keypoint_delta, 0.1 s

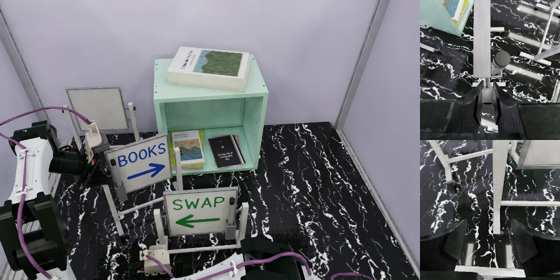R -138 849 406, -13 27 95, 99 4 13, 76. L -287 705 590, 74 58 34, 42 -1 -91, 15. Camera 926, 0 68 73, 100 0 0

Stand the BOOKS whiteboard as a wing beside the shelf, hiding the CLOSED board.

R500505526499477507508464506 L475498469496487532505487503
